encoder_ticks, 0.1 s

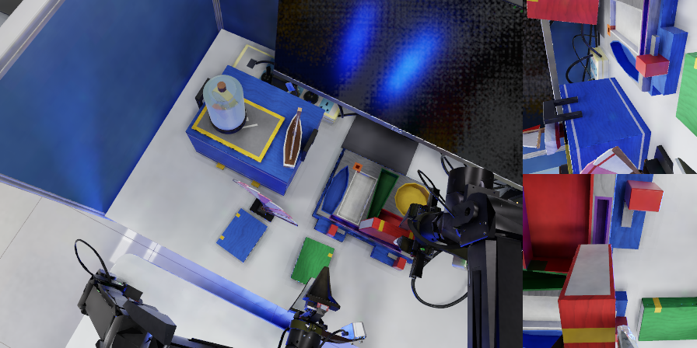R joints 11 110 104 -82 -9 96, 361 -210 137, -4 16 -99, -100 -6 3, 22. L joints -84 125 93 -53 -76 7, 211 -93 125, 96 9 -28, -28 1 -96, 86. Camera 176 10 828, 25 12 -96, 42 -91 0
2176,3295,3227,1114,1943,3141,22,1092,3474,3102,1450,1180,2124,86

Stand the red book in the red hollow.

2142,3337,3268,1127,1982,3151,11,1096,3520,3185,1286,1223,1952,87
